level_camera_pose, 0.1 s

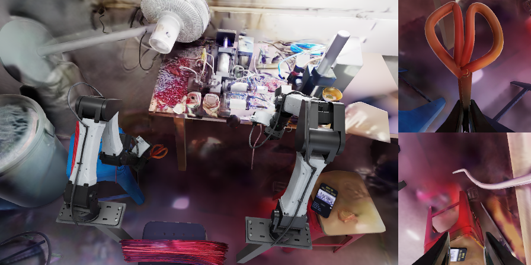R 324 834 553, 3 99 14, 42 -13 90, 35. L -223 1023 519, 43 83 36, 75 -11 -65, 8. Camera 838, 2 83 56, 100 -3 0
R581708388503599514542487590035 L444756380543583536575489435008

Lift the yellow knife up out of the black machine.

R594701392530595498536491593035 L425760389524583551593495464000
